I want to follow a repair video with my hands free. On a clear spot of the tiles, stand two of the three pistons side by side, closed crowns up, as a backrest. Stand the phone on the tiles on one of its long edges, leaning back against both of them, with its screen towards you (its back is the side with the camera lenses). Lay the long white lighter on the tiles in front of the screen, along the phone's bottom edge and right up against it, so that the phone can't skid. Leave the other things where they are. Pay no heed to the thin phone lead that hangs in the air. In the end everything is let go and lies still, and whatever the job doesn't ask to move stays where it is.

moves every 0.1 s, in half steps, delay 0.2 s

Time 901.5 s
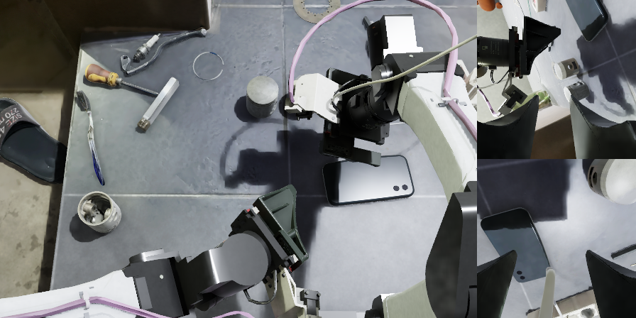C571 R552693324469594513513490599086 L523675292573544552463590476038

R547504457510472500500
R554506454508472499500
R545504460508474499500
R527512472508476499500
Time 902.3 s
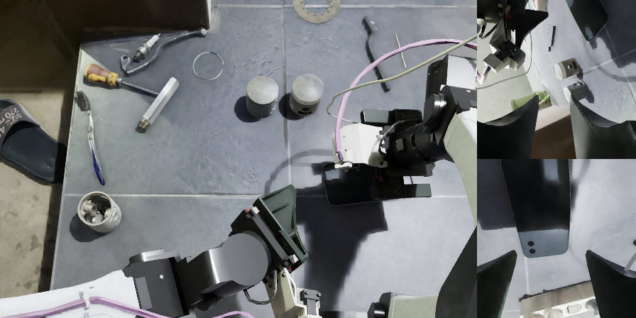C571 R567697313469595510492487599086 L523675292573544552463590476038

R503516492504494503500
R503516492
R505516493
R506518491
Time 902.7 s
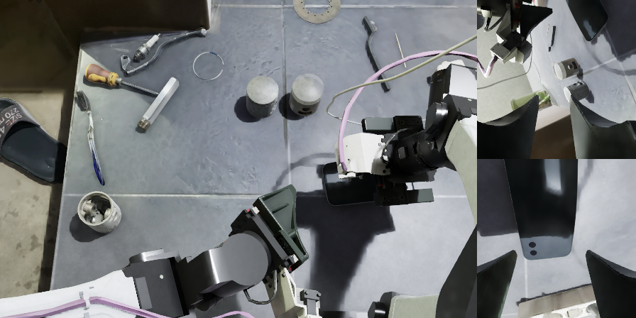C571 R568700312469595511489486598086 L523675292573544552463590476038

R501514492
R499510494
R499508494
R499506494
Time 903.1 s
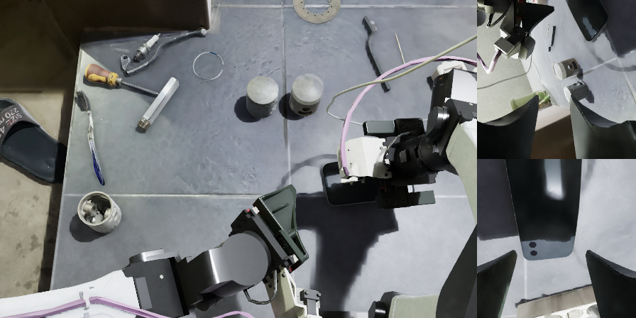C571 R569702312470595511488485598086 L523675292573544552463590476038

R499506494
R499506494
R499506496
R498504498
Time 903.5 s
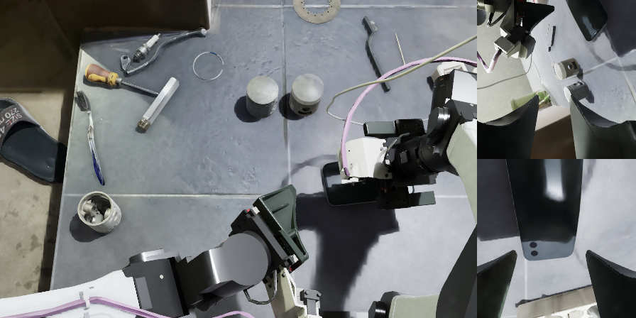C571 R569702311469595511488485598086 L523675292573544552463590476038

hold
hold
hold
hold
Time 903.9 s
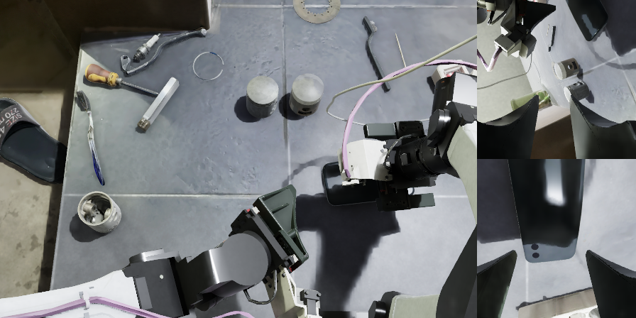C571 R569702311468594511489485598086 L523675292573544552463590476038

R500514500
R500526500500498500500
R498524498
R499522496
R500520500
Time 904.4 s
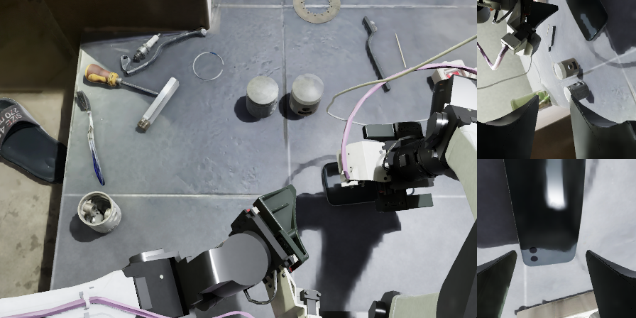C571 R569705311468594511488484598086 L523675292573544552463590476038

R500520498
R500516498
R500510498
R500506500
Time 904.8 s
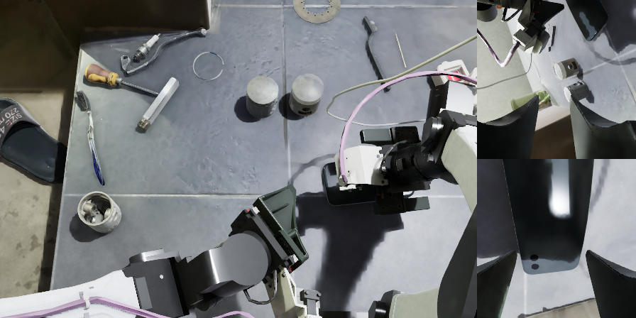C571 R569709311468594511488484598086 L523675292573544552463590476038

R500504502496500499500
R499506504492500499500
R499506508488500498500
R499508508484500498500
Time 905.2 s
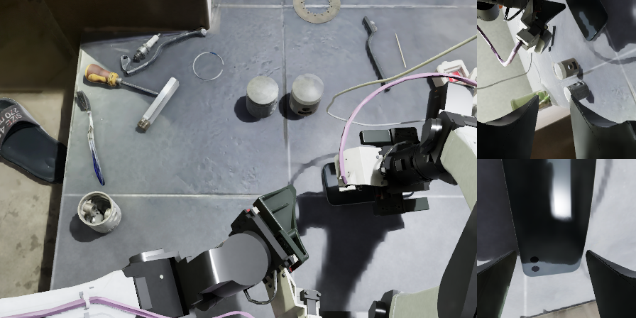C571 R569709311468594511488484598086 L523675292573544552463590476038

R501508508483500495500
R501510508481498493500
R501508508481498493500
R501506508487498494500
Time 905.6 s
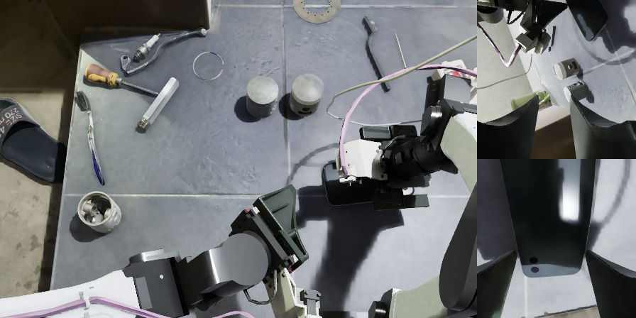C571 R569710311467594503489493599086 L523675292573544552463590476038

R501504508495498495500
R501502508
R501502506
R501502506
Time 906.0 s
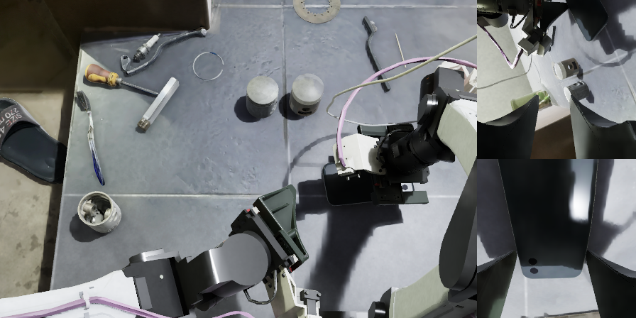C571 R569711311468595498489499599087 L523675292573544552463590476038

R501502506
R501502506
R501500506
R501500506
R501502506
R501502506
R501500506
R501500506
R501502506498498498479
R501502506498498498479
